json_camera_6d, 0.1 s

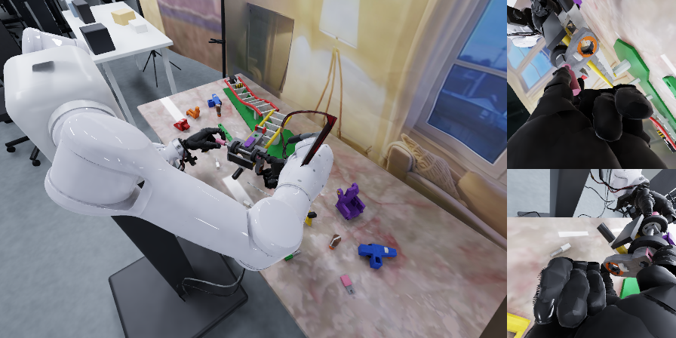R 13 3 850, -87 -35 34, -1 -69 -73, 72, tips -41 -106 184, -39 -198 190, -18 -134 104, -4 -136 98, 14 -135 95. L -118 -101 898, 83 12 -54, 48 -64 60, 15, tips 16 142 191, 13 167 180, 1 131 108, 14 131 99, 30 132 94. Camera 773, 0 -66 -75
{"right": {"position": [0.013, 0.003, 0.850], "rotation": [-0.489, 0.636, -0.597, -0.011, -0.688, -0.725], "gripper": 0.072, "thumb": [-0.041, -0.106, 0.184], "index": [-0.039, -0.198, 0.190], "middle": [-0.018, -0.134, 0.104], "ring": [-0.004, -0.136, 0.098], "little": [0.014, -0.135, 0.095]}, "left": {"position": [-0.118, -0.101, 0.898], "rotation": [0.272, 0.755, 0.597, 0.479, -0.645, 0.596], "gripper": 0.015, "thumb": [0.016, 0.142, 0.191], "index": [0.013, 0.167, 0.180], "middle": [0.001, 0.131, 0.108], "ring": [0.014, 0.131, 0.099], "little": [0.030, 0.132, 0.094]}}

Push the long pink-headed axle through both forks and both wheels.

{"right": {"position": [0.012, 0.003, 0.850], "rotation": [-0.489, 0.638, -0.595, -0.010, -0.686, -0.727], "gripper": 0.064, "thumb": [-0.042, -0.106, 0.184], "index": [-0.039, -0.199, 0.190], "middle": [-0.018, -0.134, 0.104], "ring": [-0.004, -0.136, 0.098], "little": [0.014, -0.135, 0.095]}, "left": {"position": [-0.112, -0.099, 0.895], "rotation": [0.271, 0.755, 0.597, 0.479, -0.644, 0.596], "gripper": 0.000, "thumb": [0.015, 0.142, 0.191], "index": [0.013, 0.168, 0.180], "middle": [0.001, 0.131, 0.108], "ring": [0.014, 0.131, 0.099], "little": [0.030, 0.132, 0.094]}}
